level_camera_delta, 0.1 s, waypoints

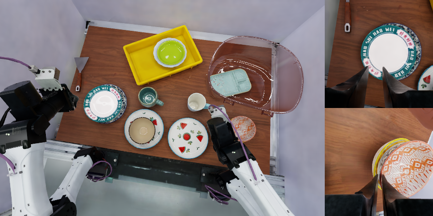R 290 703 44, 41 75 52, 82 -56 15, 4. L -369 575 167, -1 71 71, 100 -1 3, 22. Camera 794, -2 98 21, 100 2 0

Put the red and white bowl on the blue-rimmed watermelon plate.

R502468502500501499496 L500501499500501501501
